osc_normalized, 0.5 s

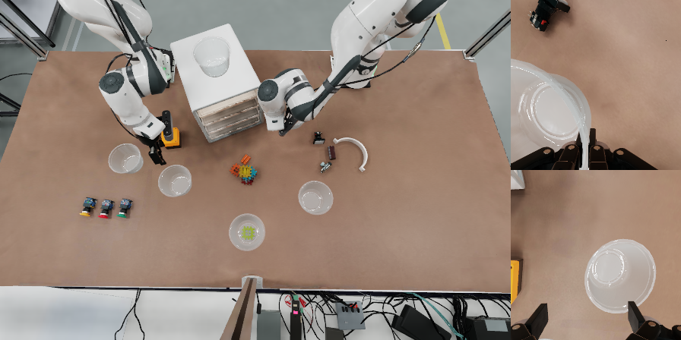R 498 -351 176, 23 6 -97, 93 27 24, 89. L 293 128 78, -21 19 -96, 69 -66 -29, 9. Camera 844 38 1050, -31 -2 -95, -1 100 -2

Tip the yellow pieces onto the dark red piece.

[0.000, 0.000, 0.000, 0.000, 0.000, 0.000, -1.00, 0.014, -0.014, 0.072, 0.009, -0.007, 0.003, 0.23]
